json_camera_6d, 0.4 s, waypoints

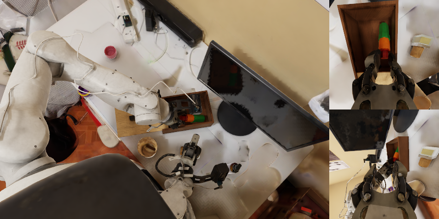R 100 104 848, 36 -66 66, -7 68 73, 47. L 62 34 992, 48 17 86, 13 96 -26, 20. Camera 1041, 0 -27 -96
{"right": {"position": [0.100, 0.104, 0.848], "rotation": [0.930, 0.311, -0.197, -0.073, 0.681, 0.729], "gripper": 0.047}, "left": {"position": [0.062, 0.034, 0.992], "rotation": [0.867, -0.235, -0.438, 0.128, 0.957, -0.260], "gripper": 0.020}}

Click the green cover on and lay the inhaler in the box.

{"right": {"position": [0.100, 0.104, 0.847], "rotation": [0.927, 0.311, -0.208, -0.065, 0.682, 0.728], "gripper": 0.048}, "left": {"position": [0.062, 0.038, 1.000], "rotation": [0.865, -0.237, -0.443, 0.127, 0.956, -0.263], "gripper": 0.000}}
